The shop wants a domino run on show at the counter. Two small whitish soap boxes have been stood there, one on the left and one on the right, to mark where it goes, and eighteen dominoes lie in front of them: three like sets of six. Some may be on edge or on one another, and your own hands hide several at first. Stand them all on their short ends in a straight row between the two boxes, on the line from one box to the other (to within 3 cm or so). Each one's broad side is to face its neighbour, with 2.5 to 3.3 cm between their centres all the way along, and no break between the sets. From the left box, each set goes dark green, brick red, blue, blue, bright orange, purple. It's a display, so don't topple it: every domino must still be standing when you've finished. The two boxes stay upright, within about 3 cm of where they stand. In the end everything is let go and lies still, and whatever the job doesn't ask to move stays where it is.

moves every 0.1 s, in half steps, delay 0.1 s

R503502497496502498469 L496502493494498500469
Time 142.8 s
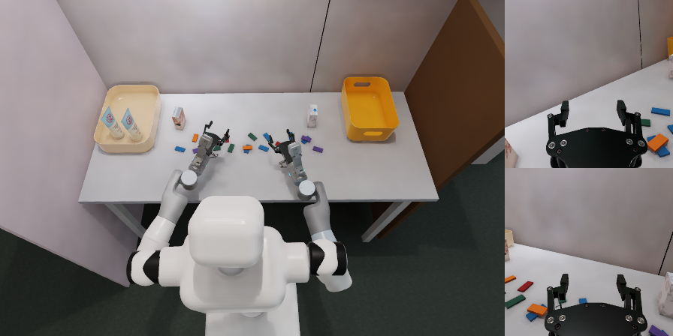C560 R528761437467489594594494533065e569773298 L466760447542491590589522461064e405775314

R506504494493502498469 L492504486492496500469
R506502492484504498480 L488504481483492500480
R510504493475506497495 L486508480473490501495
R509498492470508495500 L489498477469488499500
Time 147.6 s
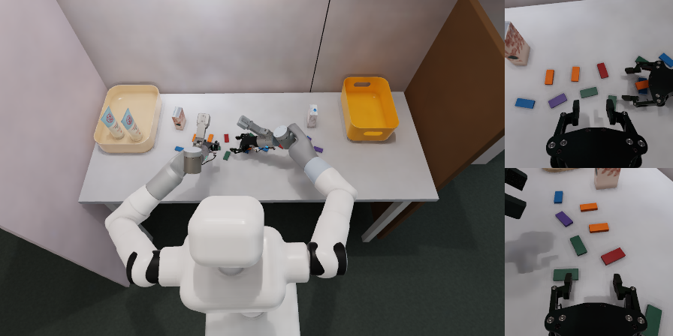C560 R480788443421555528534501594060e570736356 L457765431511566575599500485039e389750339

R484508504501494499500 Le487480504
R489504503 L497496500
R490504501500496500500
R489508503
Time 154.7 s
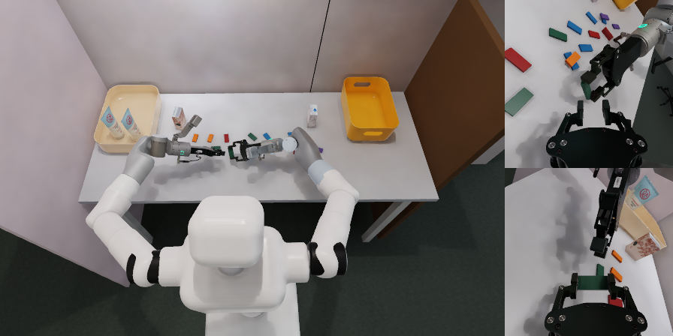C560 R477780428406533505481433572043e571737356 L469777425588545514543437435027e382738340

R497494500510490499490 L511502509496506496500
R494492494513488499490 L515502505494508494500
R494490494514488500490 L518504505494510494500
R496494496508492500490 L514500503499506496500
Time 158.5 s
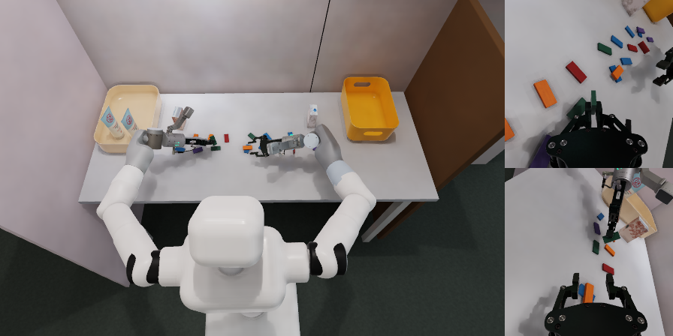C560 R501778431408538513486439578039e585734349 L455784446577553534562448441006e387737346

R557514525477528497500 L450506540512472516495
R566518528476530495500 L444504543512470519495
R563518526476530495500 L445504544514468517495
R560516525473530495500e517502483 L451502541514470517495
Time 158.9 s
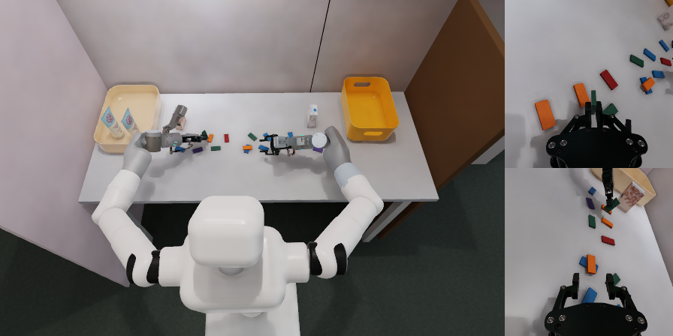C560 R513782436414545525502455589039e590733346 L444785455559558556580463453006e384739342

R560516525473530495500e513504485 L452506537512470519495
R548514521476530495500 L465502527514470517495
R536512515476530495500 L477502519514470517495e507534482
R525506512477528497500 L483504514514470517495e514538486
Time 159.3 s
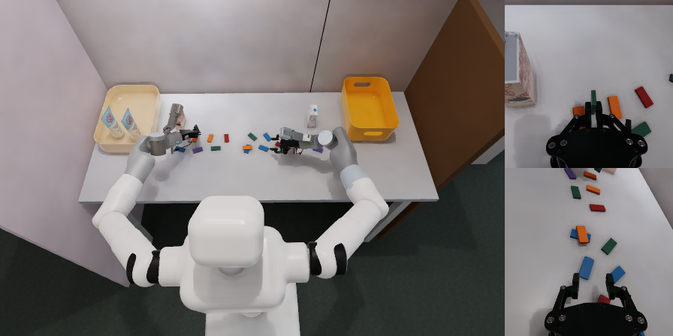C560 R524786441423554534521472594039e593733343 L435786463535559573594480471006e384743340

R521504510477528497500 L493504513515470516495
R520502509476530495500 L493506513514472517495
R520500509476530495500 L494506514512472516495
R518500510479526495500 L494506517510476513495
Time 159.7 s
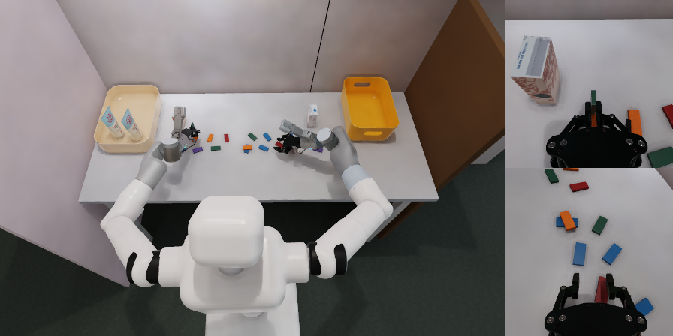C560 R530788443435565539544490589039e595731342 L431787467507552585600496494006e389750340

R518502510480524497500 L498508516507484510495
R507498507490514498500 L496508510503492506495
R503498506494506500500 L497510508
R506500506493508498500 L494508511501498501495
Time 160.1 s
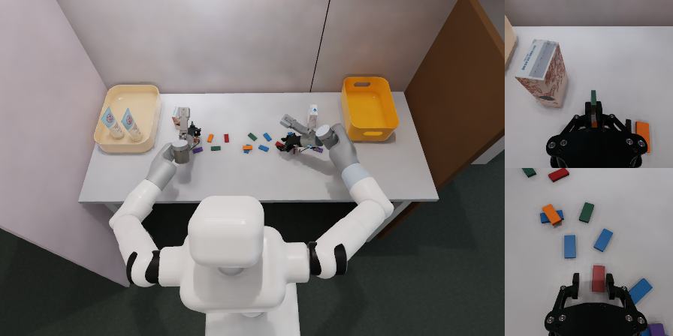C560 R532789444441570539553497585039e594730343 L431788469500550586600500500006e393751341

R510502507493510498500 L495508513
R504498504496506501500 L498506507
R504500504 L497504508
R508502506497504500500 L498506513
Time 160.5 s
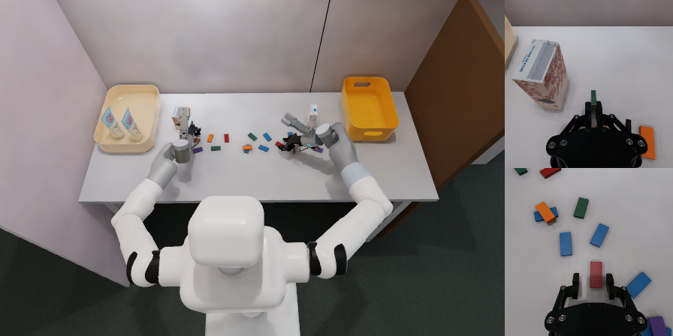C560 R534790444442572539556499583039e594730343 L431789471500550587600500500006e394751342

R508502506 L498506513
R501500504 L498504507
L497500503
R496498501
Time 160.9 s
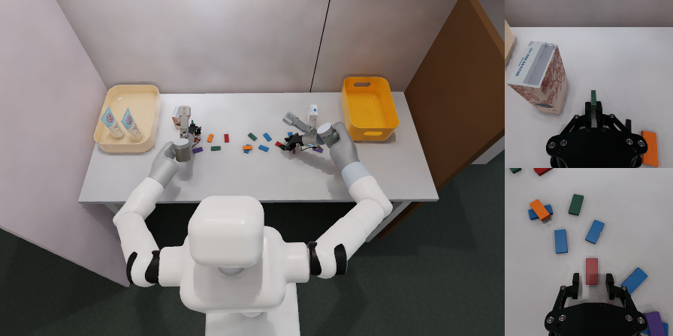C560 R535790445443572539557500582039e594730343 L431790472500550587600500500006e396751343

hold
hold
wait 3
R497512500 L497508506
R497524500 L498516510500498500495
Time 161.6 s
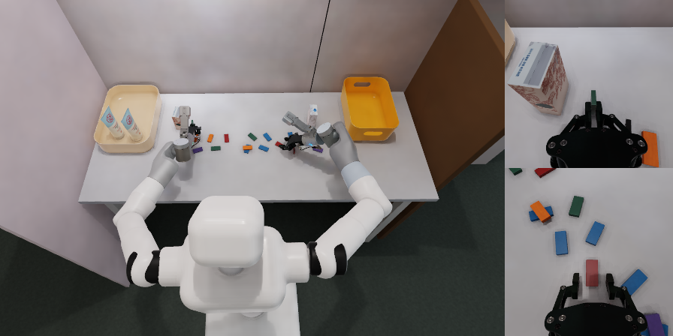C560 R535790446443572540557500582039e593730344 L430790473500550587600500500006e396751344

R497532500 L500518511
R497534500 L504516510
R499524499 L500512508
R500518497 L501508504
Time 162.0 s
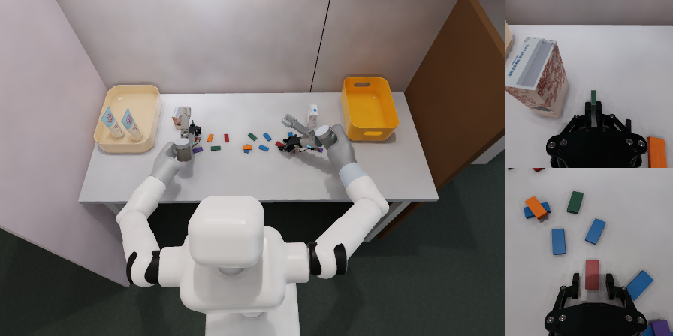C560 R534796446442572539557500582039e592732344 L430794475499550587600500501006e398751345

R503510500499500499462 L500504503500500500514
R501506499499500499462 L501502501500500500514
R500502500501500499476 L503502500500500500510
R500502500501500499482
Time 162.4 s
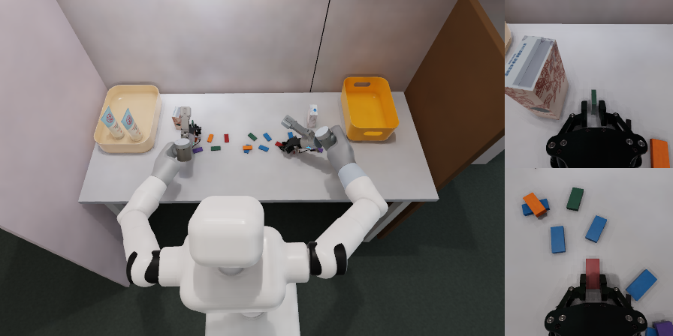C560 R534796446443572540557500582019e592732345 L430794475499550587600500501018e398751345

R501490499499500499482 L500494489
R503476497499500499482 L499486479
R490458501501500501490 L504474463
R477448505 L507466452499500499500
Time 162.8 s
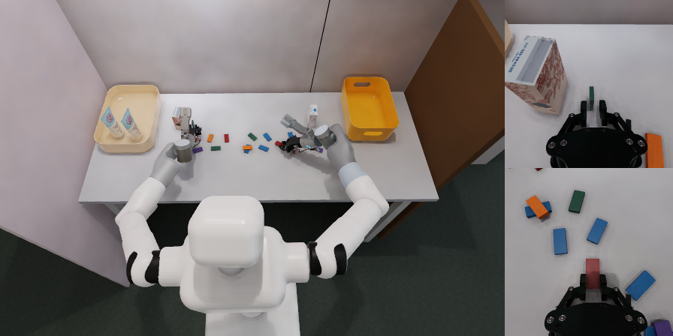C560 R533793445443572539557501582019e592731345 L431791471499550586600500501018e396752343

R459452509504500504490 L527464455497504491508
R445462509504498507490 L541466461498504486508
R433476506503496509490 L549468467495506480506
R433478508504496510490 L554470470493508476500
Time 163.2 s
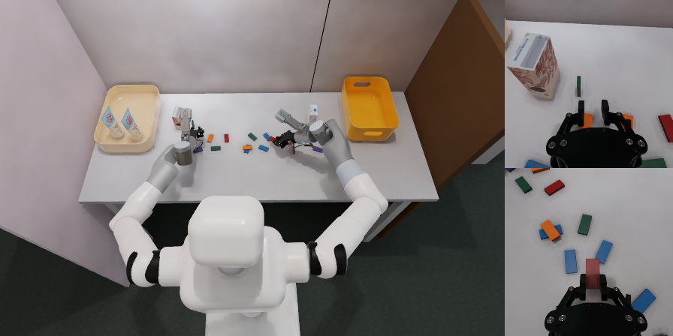C560 R523786447440569540556501583019e590731346 L439785463507553585600490498026e392753339

R432482507504496513490 L551470476494510470500
R432486507504496513490 L556474474492512466500
R433490506505496514490 L553476477489510466500
R432490507505496517490 L556476477488510464500
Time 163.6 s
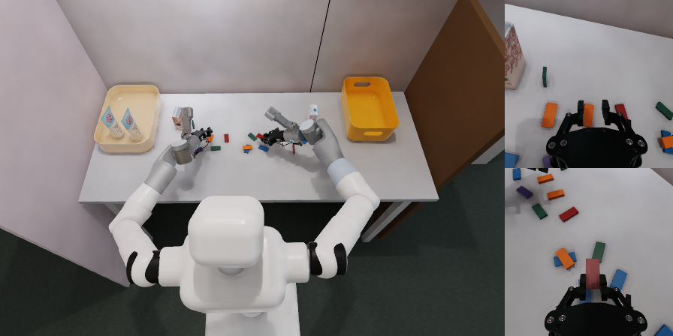C560 R509782448432562540553503585019e585734349 L450779457526555580594467492026e392754338

R435494504505494520490 L560476482490512463500
R435492504505494520490 L563480482491512464500
R448496503505494517490 L547488486491510464500e519520493
R459494503505494517490e472526502 L537494490490512463500e516518493
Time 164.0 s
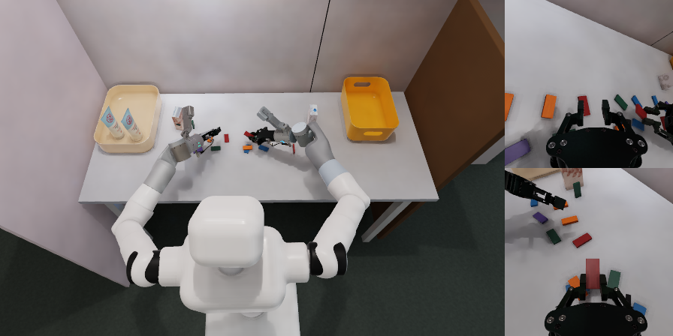C560 R496781449423550539548506587019e579738351 L463775454547550573581442487026e394756337

R470496504504496516490e476524498 L524498493487510463500
R474498502504498516490 L518498496488510464500
R476498501504498513490 L520500498489510466500
R477498502503498511490 L520504498489510466500
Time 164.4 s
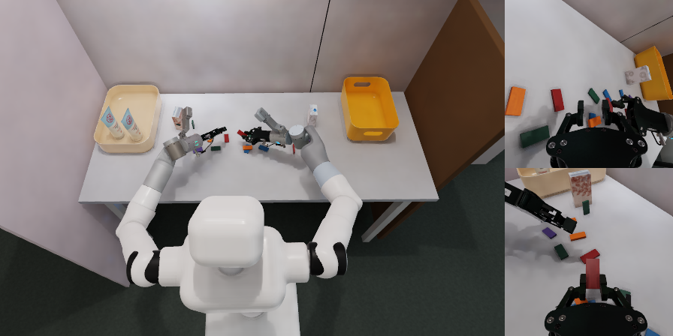C560 R491780450417541538545508589019e575741351 L469774452565540564561422487026e396758337

R477494502503498509490 L523504498491508470500
R479494501501498507490 L518506499492506477500
R487494501 L513502499495504489500
R489496503 L508504500497502494500
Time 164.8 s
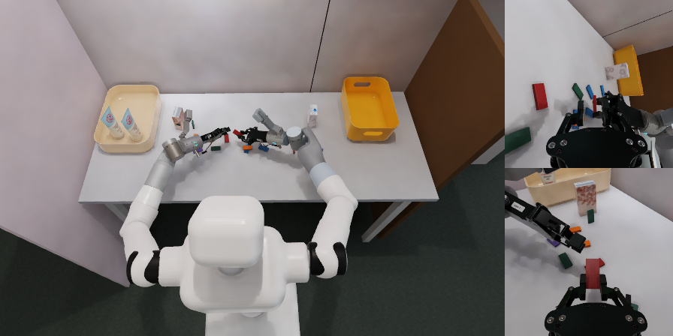C560 R486779450415536537543509590019e572742352 L473774452575532558546412488026e399759338

R489494503500500503490 L513500502499502493500
R486492502 L514506500497502494500
R491494503 L510504499
R491492503 L510502499
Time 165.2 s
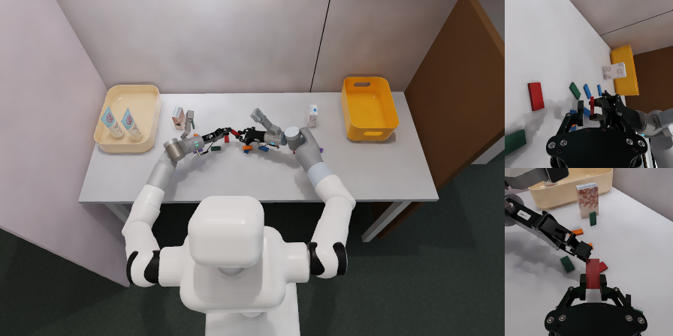C560 R484778450414535537542509590019e571742353 L475775452576530557544411489026e400759338

R491492503 L514504500
R489490503 L514506500
R493492501 L508502500
R497496500 L501500501
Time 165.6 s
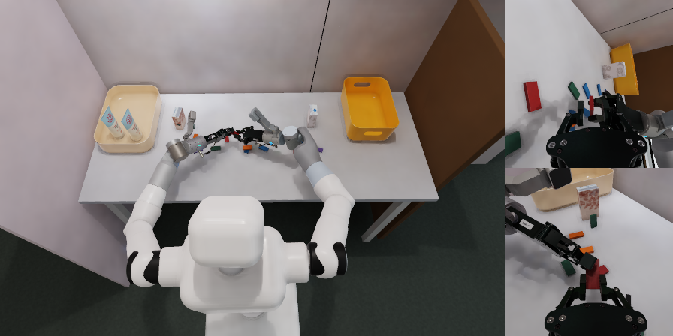C560 R482778450414535537543509590019e570742353 L477776452576530557544411489026e401760339

R501498501
R501498501
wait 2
L501500499500500497500
L501502499
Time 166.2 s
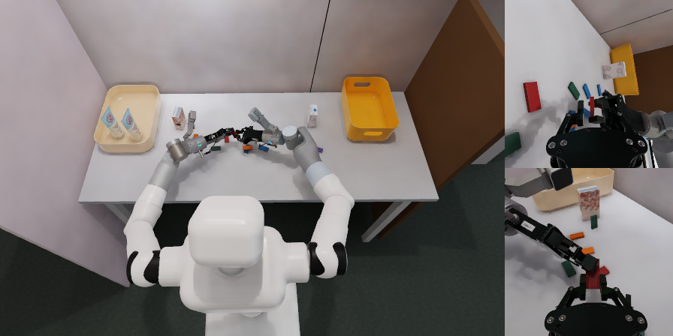C560 R482777450414535537543509590019e570742353 L477775452577529557543410488026e401760339

L500504497499500499474
L499504499500500500474
L499502499500500500486
L499500499500500500495
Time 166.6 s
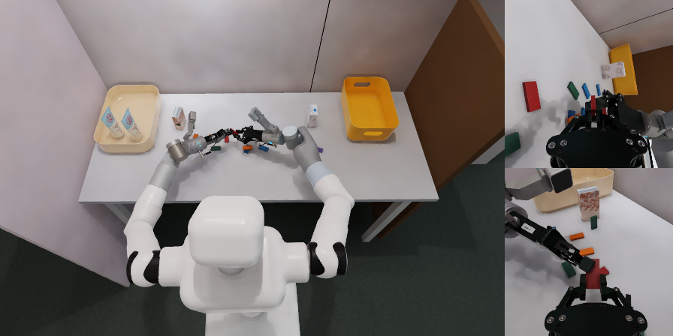C560 R482777450414535537543509590019e570742353 L477776452577529557543410489006e401760338

R500500500501500501517 L499500499500500500495
R501500501501500501517 L499500499500500500495
R513500496500500500514 L487500504
R523500489 L476500509
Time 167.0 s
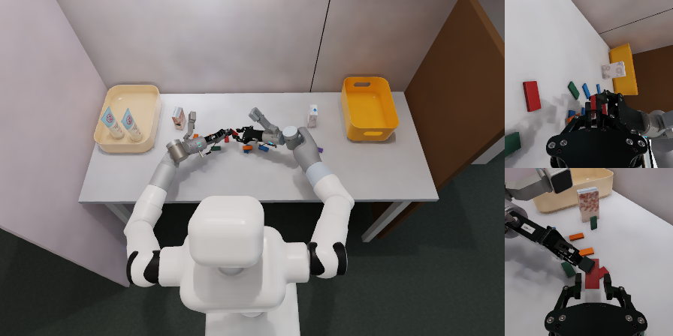C560 R483777450414535537543509590035e571743352 L477776452577529557542410488006e401759339

R536502488500502497500 L456504520501496507495
R541506491500504497500 L444506523504494516495
R544508497499506499500 L440506521507492524495
R545510501497508497500 L440508518508490531495
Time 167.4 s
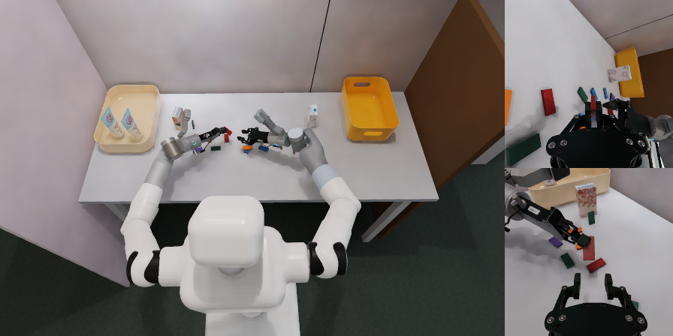C560 R490778448415536539545509589035e576743349 L467778456572535560552415488006e398757339

R544510505496512493500 L443504518511488534495
R542510507496514493500 L446504519512488536495
R539512507496514493500 L447506517512490536495
R541516508496516490500 L447508517512490536495
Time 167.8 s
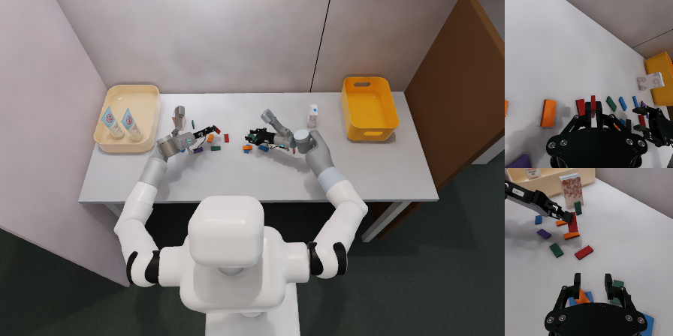C560 R499780450422542546554509584035e581743346 L455779460555547569573433487006e394755339

R539512509495520489500 L447508517510488537495
R539512509495522489500 L450508517510488537495
R535512508495522489500 L463504513512490536495
R531514506493522487500 L471506511512490536495
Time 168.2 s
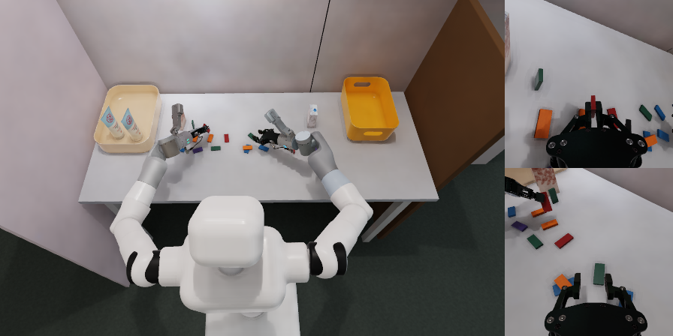C560 R507783452435550556568507573035e584743344 L445782464534554577590456491006e393754339

R524510505492522488500 L480504508510490537495
R521506505493520490500 L483504508509490536495
R518506505496516490500 L491502511511490534495
R514508503496514493500 L488506511511490534495
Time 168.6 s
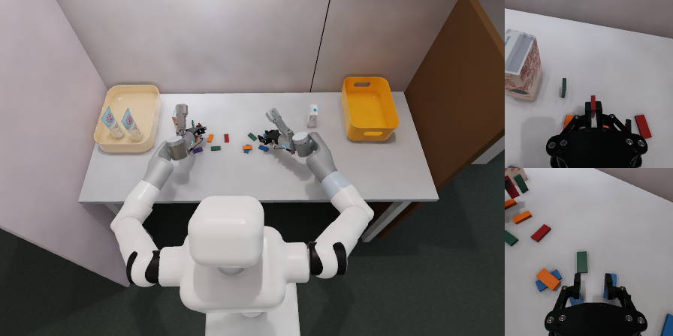C560 R514786454449559563579503561035e584745342 L439783466512554584599483497006e394753340

R514510503497514494500 L493508513509494527495
R514510503497512494500 L493510515505494520495
R506506500497504497500 L493506510503496511495e517506506
R504504502499502499500 L501504510
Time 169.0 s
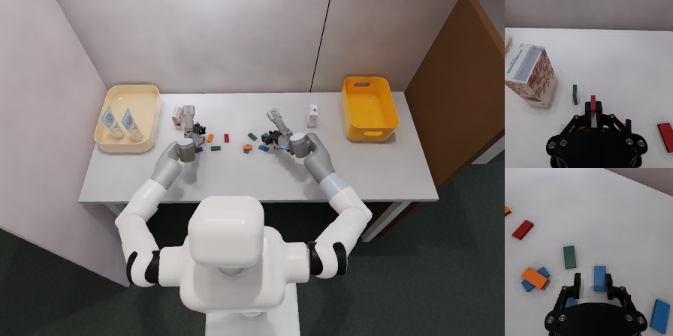C560 R517788455457562566584501555035e583746342 L437784469500550586600499500006e397753342

R508506503499504499500e494510497 L500510511
R511508503499504499500 L498510513500498503495
R506508500 L500504508
R507508502 L501504507
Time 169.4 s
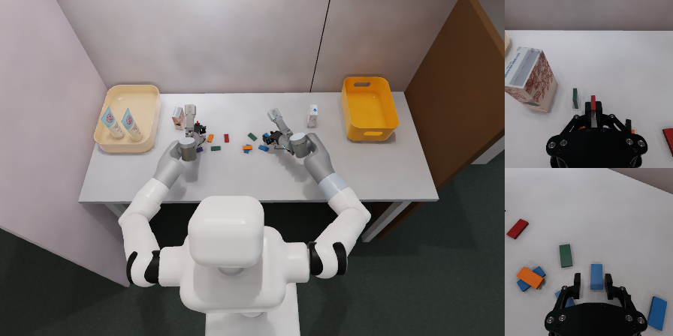C560 R518789455458563566585501553035e583747342 L437786470499550586600500501006e399754343

R511508503499502499500 L500506511
R513508502 L500506511
R507504502 L500502506
R504502502
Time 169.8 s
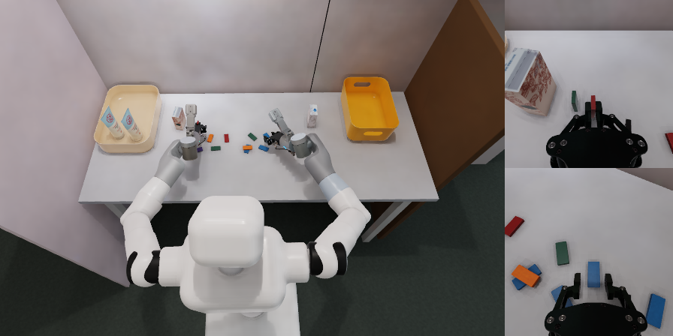C560 R520790455459563566585501552035e583747342 L437787472499550586600500501006e400753344

hold
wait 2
R500510503 L501508507
R498522504 L502516514
R494532503 L502518514
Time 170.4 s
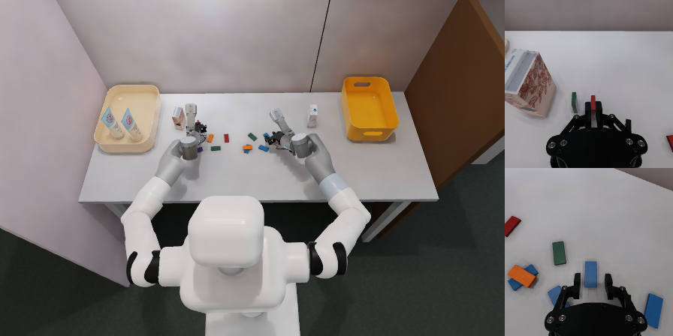C560 R521791456460563567586500552035e582747342 L437788473499550586600500501006e401753345

R492534500 L501514513
R493526498 L500510508
R494518497 L500508506
R496510498500498500465 L500504503500500500514
